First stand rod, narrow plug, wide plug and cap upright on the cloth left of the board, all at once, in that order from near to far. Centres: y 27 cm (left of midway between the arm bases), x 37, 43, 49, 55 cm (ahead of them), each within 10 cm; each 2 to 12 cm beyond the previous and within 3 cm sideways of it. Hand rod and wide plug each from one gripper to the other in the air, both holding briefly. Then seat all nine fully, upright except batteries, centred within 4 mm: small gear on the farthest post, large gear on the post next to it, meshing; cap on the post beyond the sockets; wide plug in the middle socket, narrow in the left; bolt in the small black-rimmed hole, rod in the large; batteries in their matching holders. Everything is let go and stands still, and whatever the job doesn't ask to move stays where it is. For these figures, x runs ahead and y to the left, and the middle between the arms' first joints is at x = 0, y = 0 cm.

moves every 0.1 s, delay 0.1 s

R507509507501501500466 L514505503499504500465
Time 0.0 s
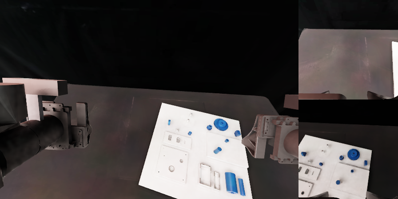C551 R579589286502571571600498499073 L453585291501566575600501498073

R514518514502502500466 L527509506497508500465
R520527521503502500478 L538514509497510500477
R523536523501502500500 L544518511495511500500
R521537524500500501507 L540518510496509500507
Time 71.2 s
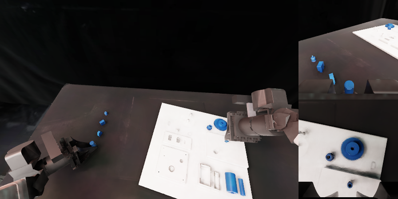C551 R584622302502591541600500495035 L450632296570525567569499428012

R504512505 L500498500
R504512503
R504509503 L500498500
R504505503
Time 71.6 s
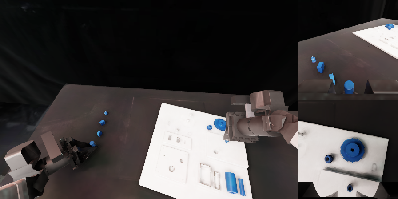C551 R584625303502591542600500495035 L450632296570524567569500428012

R504504504
R504504503
R503504503
R503504502
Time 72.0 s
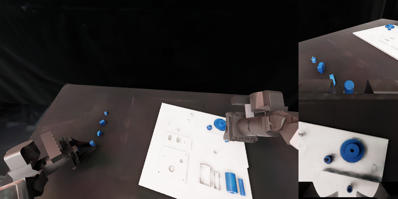C551 R584625303502591542600500494035 L450632296570524567570500428012

R502503501
hold
hold
hold
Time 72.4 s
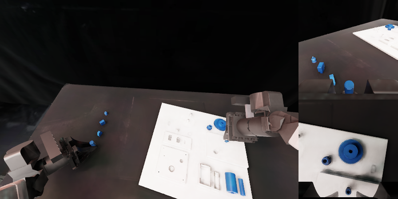C551 R585626304502591542600500493035 L450632296570524567570500428012

hold
R500504499 L500503500
R501507498500501499500 L500506500
R501508498 L500507500
R501508499 L499508501
R501507502 L499510501
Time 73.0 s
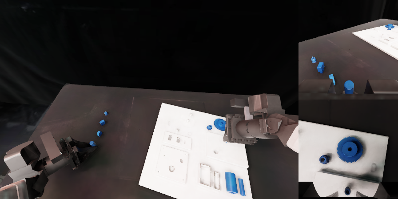C551 R585628302503591542600500493035 L450632296570524568570500428012

R500505503 L499511500
R500505502 L500512500
R500504502 L500513499
R500504502 L501512499
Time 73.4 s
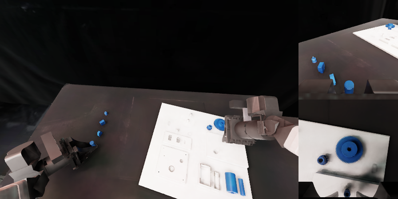C551 R585630303504591542600499492035 L450632296570524568570501428012

R500504501 L500510499
R500502501 L500509499
L500508500
L500508500
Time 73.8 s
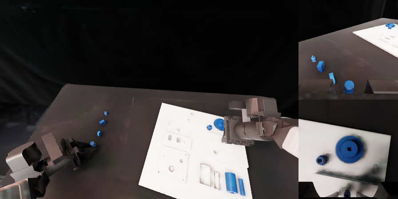C551 R585631303504591542600499492035 L450633296570524568570501428012

L500508500
L500507499
L500503500
hold
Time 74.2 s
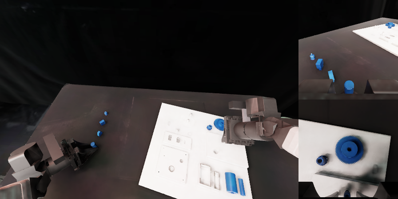C551 R585631303504591542600499492035 L450635295570524567570500428012

hold
R500500501500500500465
R500500501500500500465
R500500501500500500478
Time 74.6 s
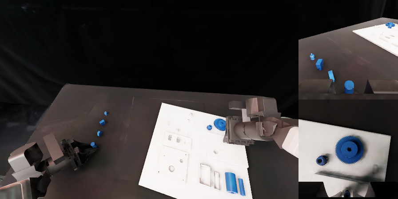C551 R585631303504591542600500492016 L450635295570524567570500428012

R500500501500500500491
R500499501500500500491
R500499501500500500491
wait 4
R500486500 L499496501501500500540
R500473500 L499492502503500501540
R492463497501497500491 L498477504507500503537
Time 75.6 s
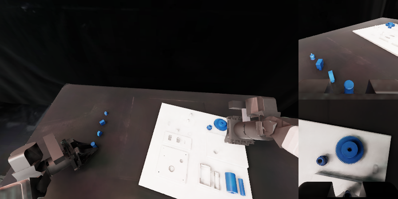C551 R585630303503591542600500492010 L450635295570524567570500428026

R484457493501494500491 L497463507512500506516
R471464487502492500491 L498454506510500506500
R459471480501490500491 L499452504506499505500
R452480478501489500491 L499460501500498503500
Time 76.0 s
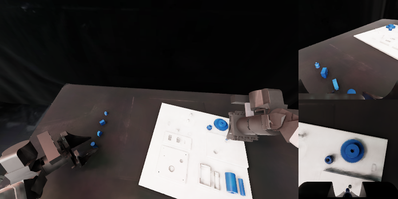C551 R582622303502591542600500495010 L449627297569522569570508429054

R452489474500490501491 L500475499494496504490
R455496471498492501491 L502488497489494506490
R459497472498494501491 L504496495486493508500
R458495475500495500491 L503499495485492509500
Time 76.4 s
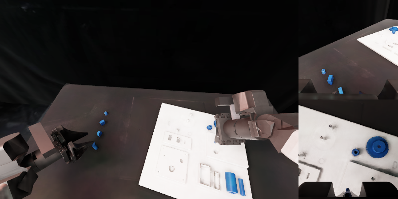C551 R567620298497591542600500507010 L449619298565527571572508431043

R457494475501495501491 L500498495485491510500
R458493476501495501491 L498497495485491511500
R459494477501495501491 L498496495485491511500
R459495478501494501491 L498496495485491511500
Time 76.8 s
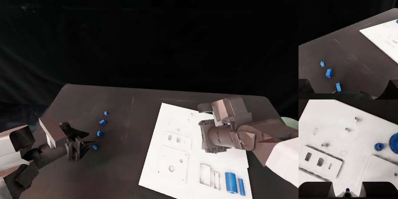C551 R553621292494591541599500515010 L450619298557543570576503435044

R461497477501494501491 L498496494485491511500
R461500477501494501491 L497496493486491510500
R464502478501494501491 L497495492487491508500
R474500484502495501491 L497495493490493506500
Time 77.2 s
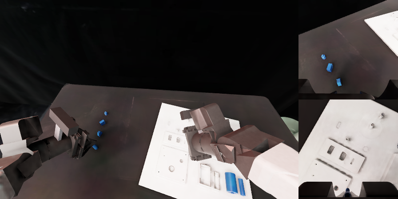C551 R541622286491592539597499523010 L450619298548558566580502440044

R485507491502498501491 L498494493491494505500
R495512496 L499494494492494505500
R498514497 L500494495493495504500
R499510497 L500494496489493506500
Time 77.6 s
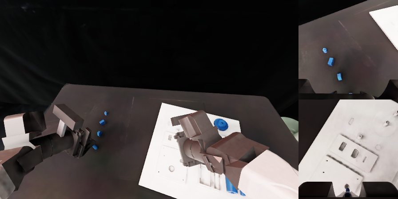C551 R536625283490591539597499526010 L450619297541566563583501444044

R498505499 L500495496484491509500
R498502499 L500496496481489511500
R498502497 L499499493478488511500
R499502496 L496503488476486511500
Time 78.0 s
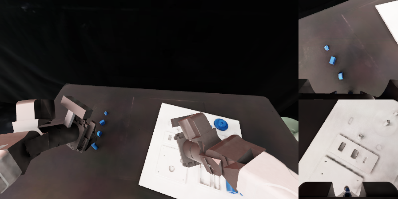C551 R536626284490591541597499526010 L451617299532576556586502449044

R499503496 L495505485474486511500
R500502496 L496508485481489508500
R499500497 L497509485487493505500
R498498499 L497510485493495503500
